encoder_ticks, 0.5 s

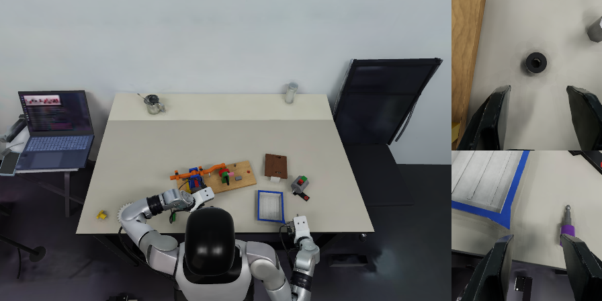R joints 31 -27 -38 -31 17 42 39, 172 -311 47, 75 5 -66, 15 -98 10, 38. L joints -61 55 -56 -23 -71 64 -1, 246 41 50, 18 -46 -87, -93 -37 0, 44. Camera -180 -18 1068, 57 -2 -82, 0 -100 2
2396,1738,1615,1693,2246,2526,2488,38,1353,2672,1410,1782,1238,2772,2032,44

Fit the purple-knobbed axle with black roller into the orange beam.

2411,1780,1561,1768,2263,2469,2504,39,1356,2670,1410,1782,1240,2769,2032,45
